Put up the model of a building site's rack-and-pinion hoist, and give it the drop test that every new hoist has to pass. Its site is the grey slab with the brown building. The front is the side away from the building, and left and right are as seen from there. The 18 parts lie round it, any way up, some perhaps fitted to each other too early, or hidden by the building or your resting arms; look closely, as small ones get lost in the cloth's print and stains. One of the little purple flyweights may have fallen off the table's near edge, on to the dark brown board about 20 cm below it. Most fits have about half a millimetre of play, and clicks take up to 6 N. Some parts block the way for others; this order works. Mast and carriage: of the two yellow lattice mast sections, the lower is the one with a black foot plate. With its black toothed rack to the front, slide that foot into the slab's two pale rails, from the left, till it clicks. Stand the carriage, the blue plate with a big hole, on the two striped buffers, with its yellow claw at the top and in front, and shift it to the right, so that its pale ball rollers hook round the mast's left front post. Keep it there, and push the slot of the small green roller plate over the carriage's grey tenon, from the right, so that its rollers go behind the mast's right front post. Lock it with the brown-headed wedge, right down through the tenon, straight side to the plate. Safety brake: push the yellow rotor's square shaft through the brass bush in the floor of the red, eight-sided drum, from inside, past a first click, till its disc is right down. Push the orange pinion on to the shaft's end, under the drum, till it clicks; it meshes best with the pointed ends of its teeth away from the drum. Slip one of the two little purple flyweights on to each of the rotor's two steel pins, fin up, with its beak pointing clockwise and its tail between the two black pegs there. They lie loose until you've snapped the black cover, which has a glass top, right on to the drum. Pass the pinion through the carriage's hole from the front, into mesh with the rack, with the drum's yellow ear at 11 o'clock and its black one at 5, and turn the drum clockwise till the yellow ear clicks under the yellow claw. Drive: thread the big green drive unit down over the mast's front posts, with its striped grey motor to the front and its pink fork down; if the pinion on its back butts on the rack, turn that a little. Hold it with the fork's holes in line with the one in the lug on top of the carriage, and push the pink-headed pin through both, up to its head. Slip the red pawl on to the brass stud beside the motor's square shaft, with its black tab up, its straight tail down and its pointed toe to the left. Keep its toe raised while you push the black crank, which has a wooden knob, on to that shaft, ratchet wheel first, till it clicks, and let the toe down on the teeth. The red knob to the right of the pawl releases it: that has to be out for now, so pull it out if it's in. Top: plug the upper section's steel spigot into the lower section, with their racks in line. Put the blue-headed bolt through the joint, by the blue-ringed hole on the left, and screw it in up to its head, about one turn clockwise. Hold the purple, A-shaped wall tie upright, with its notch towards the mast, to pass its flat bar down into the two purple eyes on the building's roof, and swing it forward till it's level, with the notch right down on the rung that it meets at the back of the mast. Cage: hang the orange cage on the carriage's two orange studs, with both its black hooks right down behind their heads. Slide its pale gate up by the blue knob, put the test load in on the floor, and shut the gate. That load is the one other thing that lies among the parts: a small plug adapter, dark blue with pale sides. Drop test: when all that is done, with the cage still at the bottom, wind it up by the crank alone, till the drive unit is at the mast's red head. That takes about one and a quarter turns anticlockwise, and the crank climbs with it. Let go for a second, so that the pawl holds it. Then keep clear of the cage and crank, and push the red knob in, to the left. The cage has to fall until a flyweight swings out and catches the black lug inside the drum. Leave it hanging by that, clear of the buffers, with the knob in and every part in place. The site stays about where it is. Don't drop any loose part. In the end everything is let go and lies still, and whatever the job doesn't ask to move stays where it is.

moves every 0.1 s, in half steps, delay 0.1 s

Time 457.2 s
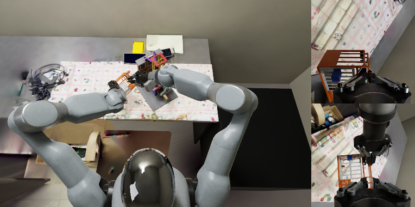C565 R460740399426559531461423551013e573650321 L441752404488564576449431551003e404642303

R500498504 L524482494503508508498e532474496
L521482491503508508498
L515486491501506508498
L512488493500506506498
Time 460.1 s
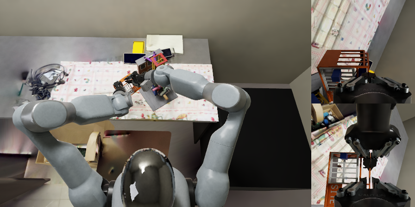C565 R455745402425559531461423551013e571658326 L449747401490561578462425554003e413635302

R488508505
R486510503
R486510503
R490506503e503518508
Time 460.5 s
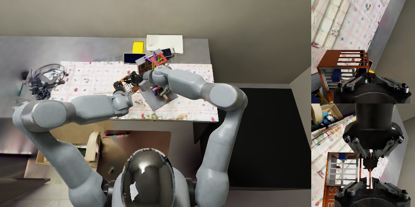C565 R453747403426559531461423551013e570660327 L449747401490561578462425554003e413635302

R494500500e508516505
hold
hold
hold
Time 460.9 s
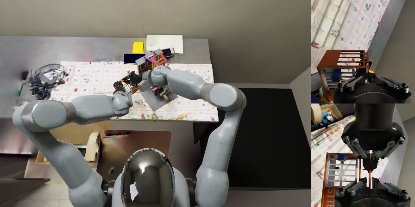C565 R452747403425559531461423551013e570662328 L449747401490561578462425554003e413635302

hold
R500500500500500500487
R500500500500500500487
R500500500500500500494
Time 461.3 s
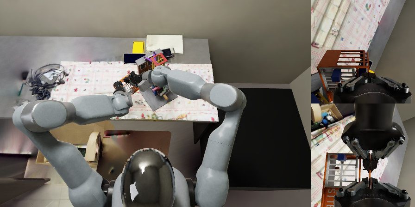C565 R452747403425559531461423551005e570662328 L449747401490561578462425554003e413635302

hold
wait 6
L500500500500500500514
L500500500500500500510
L502500500500500500507
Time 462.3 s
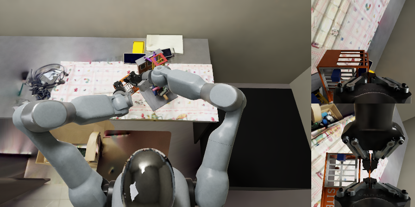C565 R452747403425559531461423551003e570662328 L449746401490561579462425554008e413635302

hold
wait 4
L503486478
L505472458
L507476449
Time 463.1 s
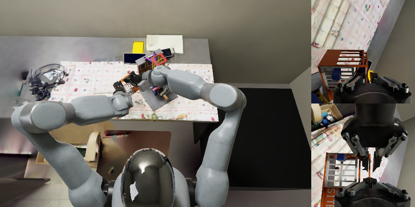C565 R452747403425559531461423551003e570662328 L449744399490561579462424554012e413634300

L503490448502500498500
L493522450504500498500e496498494
Re510514503 L485550455506502498500e497516518
Re512516503 L477562457504500498500
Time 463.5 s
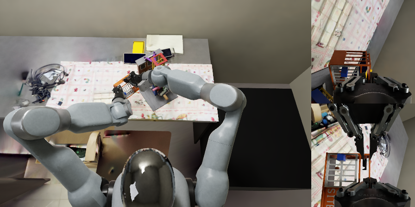C565 R453747403426559531461423551003e571663328 L449743390491558581461423550012e411632297

R495498488499502512498 L477562457504500498500
R492494476500504524498 L477566457506500498500
R498504468500504524498 L479560459506500498500
R515514455499506522498 L479560459504500498500
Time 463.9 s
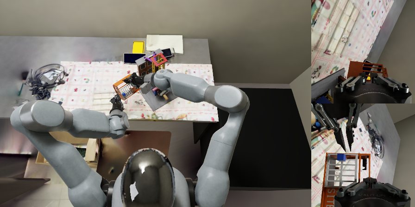C565 R453747402421551534470419551003e577667328 L445755383492553584460421546012e409640304

R533518448502508524498 L477560459506500498500
R538526445501506520498 L477558459506498498500
R540530445501506516498 L488534475
R545526447503506516498e562542474 L497514490
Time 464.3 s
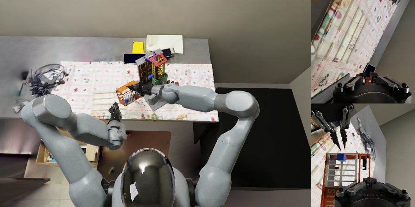C565 R459750393416537539486415550003e589674325 L441765376492549587458419542012e408649312

R549530447503506514498e564548472
R528520466501504508498
R528516468503504508498
R544514463507506512498
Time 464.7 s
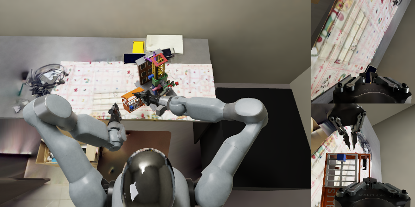C565 R467754385415528544495412548003e599681320 L441766375492549587458419542012e408651313

R557534452503508510498
R530522468500504506498 Le508492499
R530516470502504506498 Le510490499
R544514467509506507498
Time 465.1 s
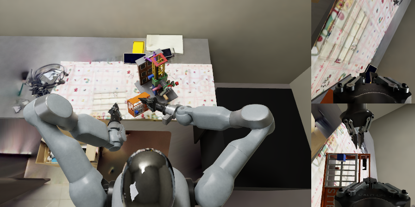C565 R476758379415522548503410545003e606686315 L441766375492549587458420542012e409650313

R557532458505508508498
R532520472502504506498
R532520474504504504498
R546518469508506505498
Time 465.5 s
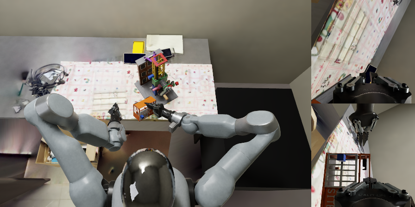C565 R485761373416515553508409540003e612690309 L441766375492549587458419542012e409650313

R559532460506508506498e537536455
R534520474504504504498e524526470
R535518478504504504498
R546516473512506503498 Le510492499
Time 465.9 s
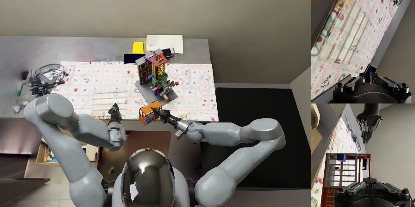C565 R494765367418510557513407534003e618695303 L441766375492549587458419542012e409650313

R562534468510508503498 Le512490499
R535522478506504502498
R539526487512506497498
R551524489522508497498
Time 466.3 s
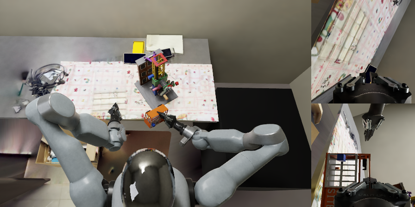C565 R503769362420503560515404525003e621699298 L441766375492549587458419542012e411649314

R553538488516510495498
R526528522519508489498
R503520552525508482498
R487506569523506484498
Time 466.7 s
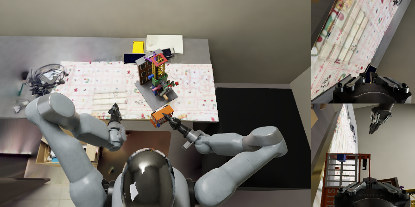C565 R511775364424499565510401510003e621703298 L441766375492549587458419542012e411649314

R479500570515504487498e478514530
R480498563511504489498e481510523 Le510492499
R512496553506502496498 Le510492499
R539500546
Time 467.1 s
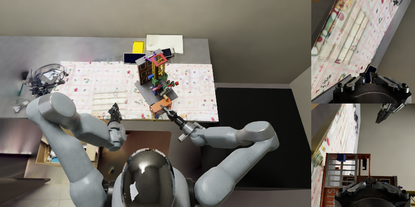C565 R508775377426499567501400500003e617705304 L441766375492549587458420542012e412649314

R540498535
R534498530
R530500526
R534498530
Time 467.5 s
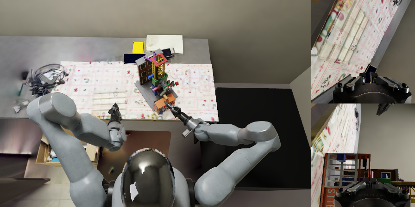C565 R515776383426499568501400500003e617704303 L441766375492549587458419542012e412649314

R526498524
R516498523
R505498522
R499496518 Le508492497
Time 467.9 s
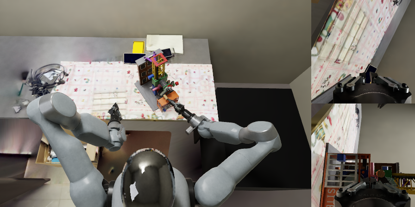C565 R520776388427500568500400500003e617703303 L441766375492549587458419542012e412649314

R497494516 Le508492499
R499494518
R499494518
R499496516e500506500
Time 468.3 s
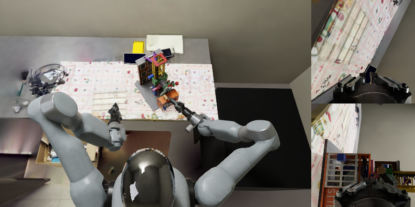C565 R520776391427499568501400500003e617703304 L441766375492549587458419542012e413648314

R499496510e502506498
R498498504
hold
hold
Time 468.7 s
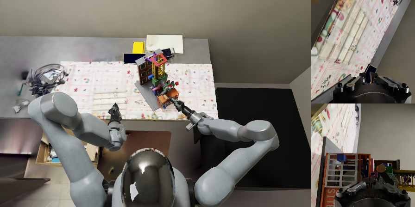C565 R520776393427499568501400499003e616704304 L441766375492549587458419542012e413648314

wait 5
R493496511
R487494519
R483492523500498500498
R487492523
R493492518
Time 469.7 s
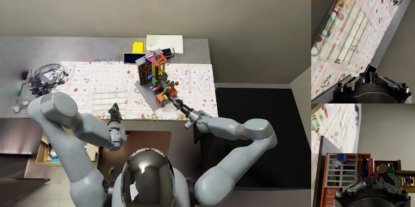C565 R517775396426500567501400500003e615704306 L441766375492549587458419542012e413648314

R493494514
R491496515
R491496515
R493498513
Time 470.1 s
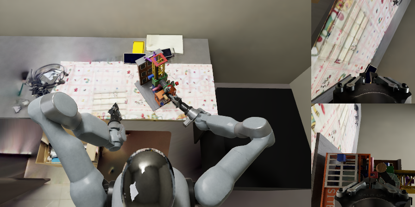C565 R516775399426499567501400500003e613704308 L441766375492549587458419542012e413648314

R493498513
R493498513
R497500508
hold
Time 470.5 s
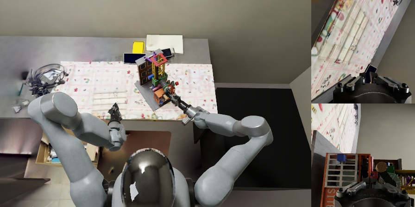C565 R515774401426499567501400500003e612705309 L441766375492549587458419542012e413648314

hold
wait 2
R500504500
R500508500
R500512500
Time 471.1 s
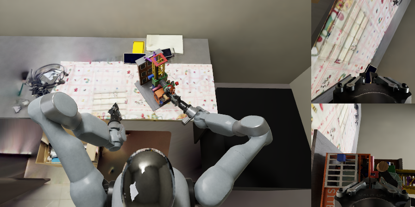C565 R515775401426500567500400500003e612705310 L441766375492549587458419542012e413648314

R500512500
R500512500
R500510500
R500508500
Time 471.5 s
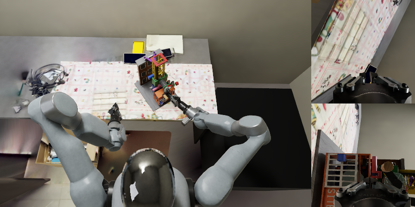C565 R514777401426499567501400499003e611707310 L441766375492549587458419542012e413648314

R500506500
R500506500
R500506500
R500506500
R500506500
R500506500
R500506500
R500506500
R500506500
R500506500
R500506500
R500506500
R500504500500500500514
R500500500500500500508
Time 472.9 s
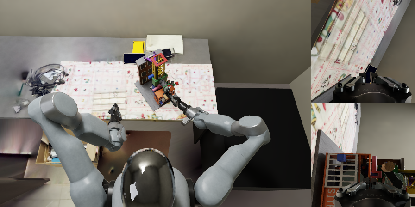C565 R514777402426498567501400499004e610707311 L441766375492549587458419542012e413648314

R500500500500500500505
hold
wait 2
R511500487
R521502479
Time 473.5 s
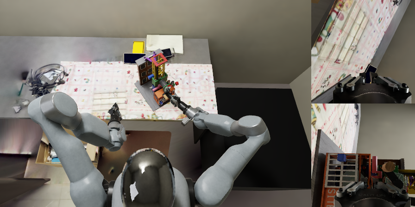C565 R515777401426498567501400499011e611707310 L441766375492549587458419542012e413648314

R525504478
R513502487
R511500489
R511500489
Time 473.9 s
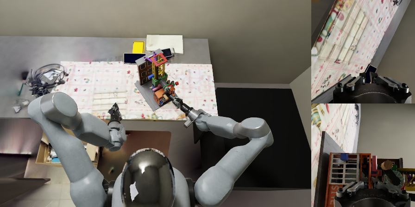C565 R518777398426498567501400499011e613706308 L441766375492549587458419542012e413648314

R515502489
R513500487
R513500487
R511502487
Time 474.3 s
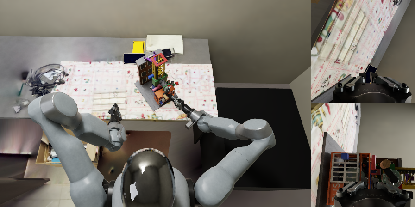C565 R520777396426498567501400499011e615706306 L441766375492549587458419542012e413648314

R507502491
R504500496
hold
hold
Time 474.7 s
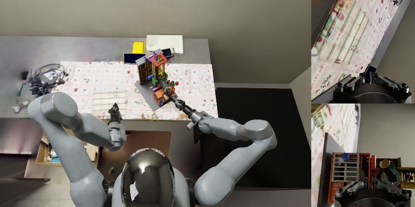C565 R521777395426498567501400499011e615706305 L441766375492549587458419542012e413648314

R502502498
R502502498
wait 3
R491522483500500500517
R482542467500500500517
R477554459498500498512
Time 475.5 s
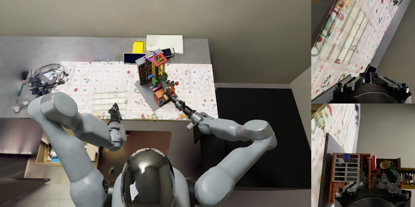C565 R521779393426498567501400498020e615707305 L441766375492549587458419542012e413648314

R486534475
R489526481
R489526483
R489528481
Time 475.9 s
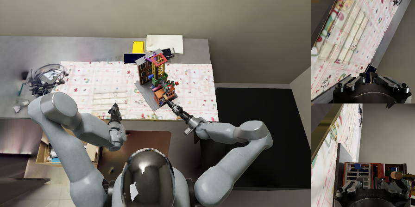C565 R518786388426498567501400499027e613711306 L441766375492549587458419542012e413648314

R491524485
R493520488
R493516490
R493514492
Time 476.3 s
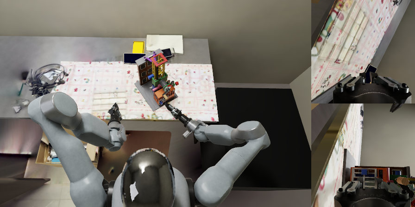C565 R516790385426499567501400499027e612713307 L441766375492549587458419542012e413648314

R493514490
R495516490
R495512492
R496508496
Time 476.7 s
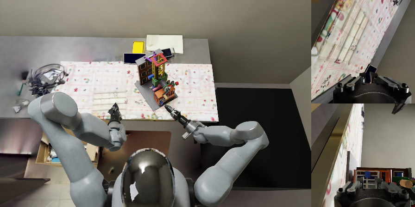C565 R516792384426499567501400499027e611715307 L441766375492549587458419542012e413648314

R498504498
hold
hold
hold
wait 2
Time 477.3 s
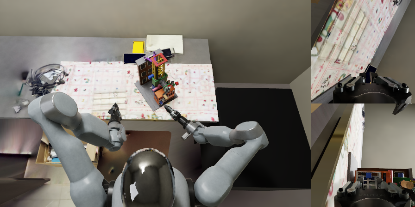C565 R515793383426499567501400499027e611715308 L441766375492549587458419542012e413648314

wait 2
R489500511
R481500519
R479498519
R491498511
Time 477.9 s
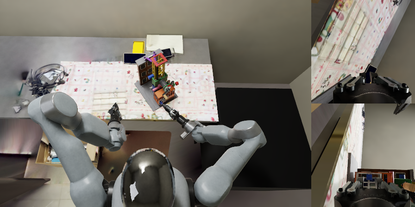C565 R513793385426499567501400499027e610716309 L441766375492549587458419542012e413648314

R493500511
R491500513
R489498513
R491498511
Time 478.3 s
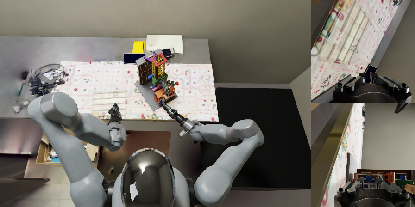C565 R511793387426499567501400499027e608717310 L441766375492549587458419542012e413648314

R491498513
R489498513
R495498508
R498500504
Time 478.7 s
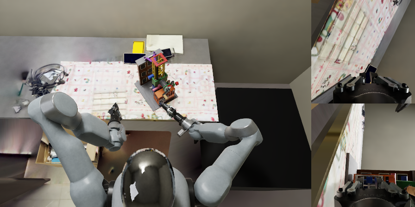C565 R509793389426499567501400499027e607717312 L441766375492549587458419542012e413648314

hold
hold
R500498502500500502473
R500498502500500502473
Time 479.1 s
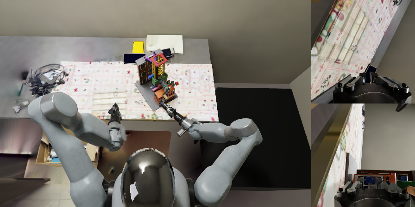C565 R509793389426499567501400499022e607717312 L441766375492549587458419542012e413648314

R500500500500500500483
R500500500500500500487
R500500500500500500487
R500500500500500500487
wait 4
R500484500
R500468500
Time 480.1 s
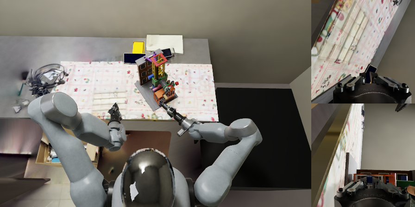C565 R509793389426499567501400499014e607717312 L441766375492549587458419542012e413648314

R500456500
R500454500
R500456500
R500456500
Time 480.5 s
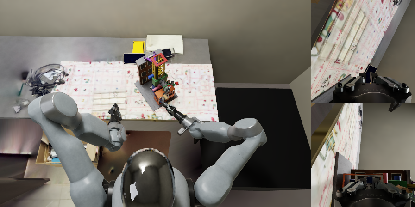C565 R509785389426499567501400499014e610712310 L441766375492549587458419542012e413648314

R500472500
R500488500
hold
hold
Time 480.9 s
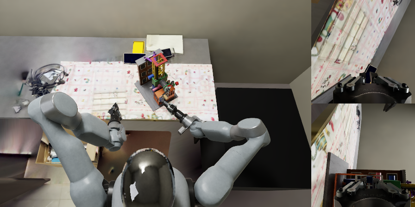C565 R509781389426498567501400499014e611710309 L441766375492549587458419542012e413648314

hold
R500498500500500500514
R498500500500500500512
R498502500500500500510
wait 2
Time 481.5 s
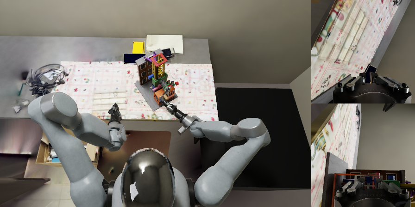C565 R509781389426498567501400499024e611709309 L441766375492549587458419542012e413648314

hold
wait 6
R513500489 L470508504494496494537
R525500478 L443516510487492489537
R532502472 L425514515487490489526
